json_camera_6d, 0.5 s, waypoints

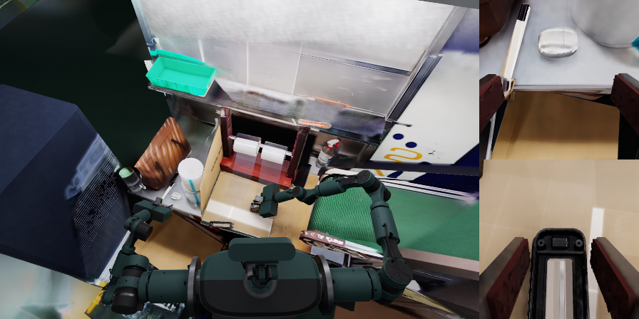R 78 228 1395, -61 32 72, 17 -84 52, 35. L -371 223 1371, 23 -12 97, 94 27 -19, 66. Camera 1369, -3 -53 -85
{"right": {"position": [0.078, 0.228, 1.395], "rotation": [-0.771, -0.442, -0.458, 0.174, -0.839, 0.515], "gripper": 0.035}, "left": {"position": [-0.371, 0.223, 1.371], "rotation": [0.239, -0.956, -0.170, 0.944, 0.270, -0.191], "gripper": 0.066}}

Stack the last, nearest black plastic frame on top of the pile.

{"right": {"position": [0.067, 0.223, 1.375], "rotation": [-0.772, -0.436, -0.463, 0.165, -0.840, 0.517], "gripper": 0.045}, "left": {"position": [-0.371, 0.222, 1.371], "rotation": [0.239, -0.956, -0.171, 0.944, 0.270, -0.191], "gripper": 0.066}}
